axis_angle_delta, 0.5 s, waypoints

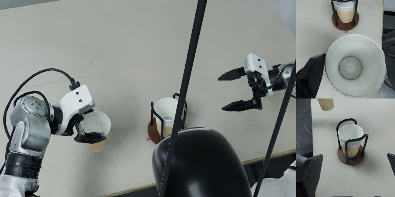R 318 -186 181, 24 88 -42, 96 -27 0, 81. L 308 123 178, 14 -70 -70, -99 -17 -2, 71. Camera -148 120 879, 57 -15 -81, -25 -97 0

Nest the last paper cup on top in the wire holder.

right position: 0.0 0.0 0.0; rotation: 0.16 0.29 0.94 0.1; gripper: 8.2
left position: 1.6 -7.5 4.5; rotation: -0.06 0.96 -0.27 2.0; gripper: 6.6
